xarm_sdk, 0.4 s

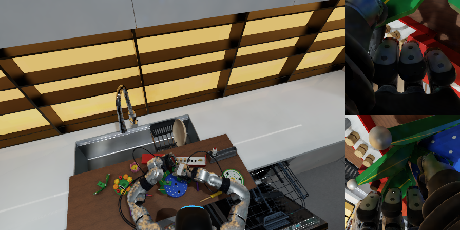R 285 28 104, -1 -1 -100, -40 -92 1, 13, tips 15 -93 141, 11 -116 139, 12 -90 92, 28 -90 92, 44 -95 87. L 340 53 123, -35 -69 -63, 90 -5 -44, 3, tips -4 104 130, -7 119 129, 0 97 84, 14 99 85, 28 102 82. Camera -56 61 1038, 63 1 -78, 1 -100 -1
right.set_servo_cartesian([285.0, 27.6, 103.7, 179.3, 0.2, -23.3])
right.set_gripper_position(123)
right.move_thumb(14.6, -93.3, 141.0)
right.move_index(11.1, -116.4, 138.9)
right.move_middle(11.7, -90.4, 92.2)
right.move_ring(28.1, -90.2, 92.3)
right.move_little(43.8, -94.5, 87.3)
left.set_servo_cartesian([339.9, 52.6, 122.6, -145.2, 39.4, 110.6])
left.set_gripper_position(31)
left.move_thumb(-4.2, 104.3, 129.7)
left.move_index(-6.9, 118.7, 129.1)
left.move_middle(0.2, 97.0, 84.1)
left.move_ring(13.6, 98.6, 84.7)
left.move_little(28.4, 101.7, 81.8)

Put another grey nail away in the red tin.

right.set_servo_cartesian([284.7, 28.4, 131.0, 179.6, 0.5, -23.3])
right.set_gripper_position(0)
left.set_servo_cartesian([339.8, 52.7, 122.6, -145.3, 39.3, 110.6])
left.set_gripper_position(0)
left.move_thumb(-4.4, 103.5, 130.2)
left.move_index(-7.0, 119.3, 129.5)
